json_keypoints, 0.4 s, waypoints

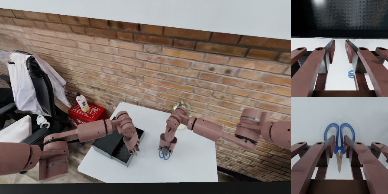R 386 -122 42, 2 0 -100, 35 94 0, 20. L 388 55 54, -7 -15 -99, 91 -42 0, 23. Base. Camera 58 1 839, 72 0 -69, -1 -100 0
{"right": {"points": [383.7, -121.4, 161.7, 378.9, -140.2, 41.7, 392.8, -103.0, 41.8]}, "left": {"points": [397.1, 72.6, 172.4, 407.9, 45.5, 54.0, 368.7, 63.6, 54.1]}, "base": [0.0, 0.0, 0.000]}

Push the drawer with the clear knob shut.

{"right": {"points": [384.1, -125.5, 148.8, 383.6, -135.5, 28.8, 389.1, -116.2, 28.9]}, "left": {"points": [405.3, 89.9, 166.3, 416.4, 62.8, 48.0, 376.8, 81.0, 48.1]}}
